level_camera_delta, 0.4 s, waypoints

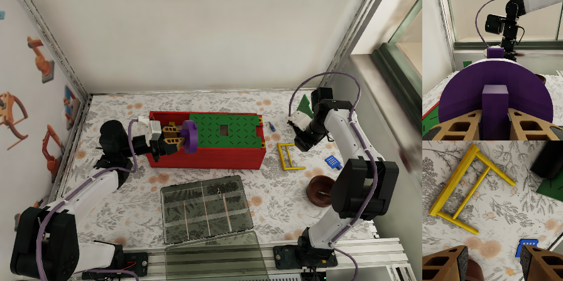R 354 744 480, 8 98 21, 75 -19 63, 43. L -85 604 404, 97 -2 24, 24 5 -97, 18. Camera 879, 1 84 54, 100 -1 0

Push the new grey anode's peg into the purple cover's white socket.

R464490573516520519501 L500500500500500500482
